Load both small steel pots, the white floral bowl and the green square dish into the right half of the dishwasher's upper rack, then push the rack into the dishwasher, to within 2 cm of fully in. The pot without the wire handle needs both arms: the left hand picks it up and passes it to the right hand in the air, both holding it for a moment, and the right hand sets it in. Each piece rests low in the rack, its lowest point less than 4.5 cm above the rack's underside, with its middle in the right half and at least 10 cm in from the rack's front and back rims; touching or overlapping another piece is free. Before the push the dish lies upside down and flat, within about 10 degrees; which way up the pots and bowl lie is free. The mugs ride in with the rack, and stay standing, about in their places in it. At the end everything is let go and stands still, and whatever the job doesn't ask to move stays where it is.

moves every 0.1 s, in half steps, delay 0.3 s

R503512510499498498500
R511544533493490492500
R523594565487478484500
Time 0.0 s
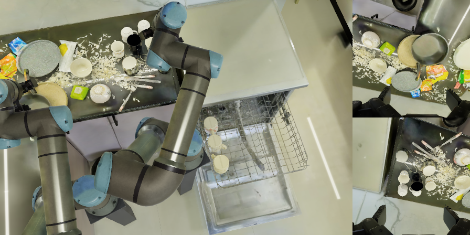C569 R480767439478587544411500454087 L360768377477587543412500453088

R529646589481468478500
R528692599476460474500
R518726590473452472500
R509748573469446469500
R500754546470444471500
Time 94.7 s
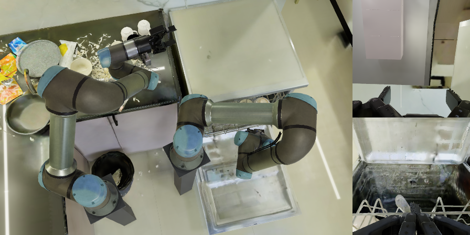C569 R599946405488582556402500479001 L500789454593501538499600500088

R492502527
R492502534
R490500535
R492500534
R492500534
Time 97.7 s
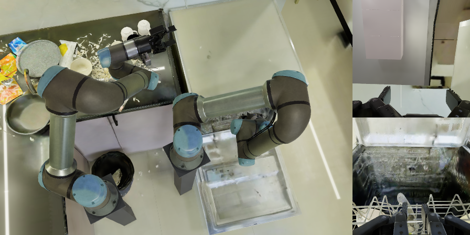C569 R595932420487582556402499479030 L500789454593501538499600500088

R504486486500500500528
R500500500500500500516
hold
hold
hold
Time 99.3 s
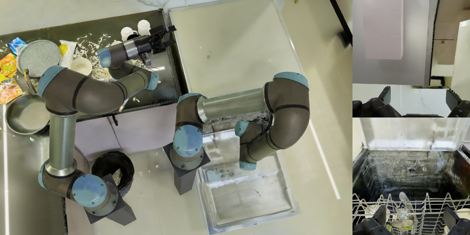C569 R597924412487582556402499479087 L500789454593501538499600500088

done
